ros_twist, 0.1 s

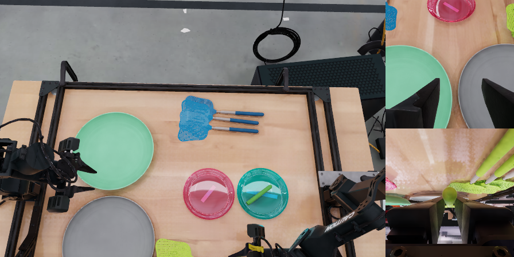R -181 -144 55, -1 83 -56, -100 -1 0, 12. L 1 231 185, 0 -70 -72, -100 1 0, 39. Camera -189 -28 1021, 37 0 -93, 2 -100 1

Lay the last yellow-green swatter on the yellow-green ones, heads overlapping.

right_twist: {linear: {x: -0.047, y: -0.033, z: -0.116}, angular: {x: 0.05, y: 0.06, z: -0.01}}
right_gripper: {position: 0.000}
left_twist: {linear: {x: 0.000, y: 0.000, z: 0.000}, angular: {x: 0.00, y: 0.00, z: 0.00}}
left_gripper: {position: 0.040}
